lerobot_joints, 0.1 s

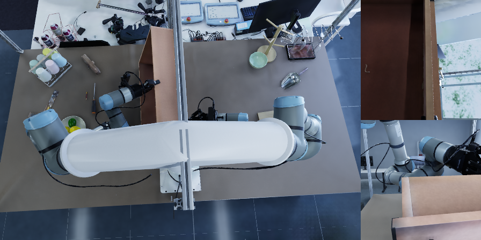R joints 13 -83 126 -13 93 7, 226 -54 387, 14 96 -24, 99 -14 0, 0. L joints -37 -108 -120 -155 -95 -105, 440 92 433, 47 -83 -31, 1 -34 94, 11. Camera -170 -5 1633, 31 -1 -95, -6 -100 0
{"right_j1.pos": 12.7, "right_j2.pos": -83.1, "right_j3.pos": 126.5, "right_j4.pos": -13.4, "right_j5.pos": 92.7, "right_j6.pos": 7.1, "right_grip.pos": 0, "left_j1.pos": -36.8, "left_j2.pos": -107.7, "left_j3.pos": -120.3, "left_j4.pos": -154.8, "left_j5.pos": -94.6, "left_j6.pos": -105.0, "left_grip.pos": 12}

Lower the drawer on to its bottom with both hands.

{"right_j1.pos": 13.0, "right_j2.pos": -86.1, "right_j3.pos": 126.0, "right_j4.pos": -10.1, "right_j5.pos": 93.0, "right_j6.pos": 7.2, "right_grip.pos": 0, "left_j1.pos": -35.8, "left_j2.pos": -111.4, "left_j3.pos": -120.5, "left_j4.pos": -148.3, "left_j5.pos": -94.9, "left_j6.pos": -103.2, "left_grip.pos": 0}
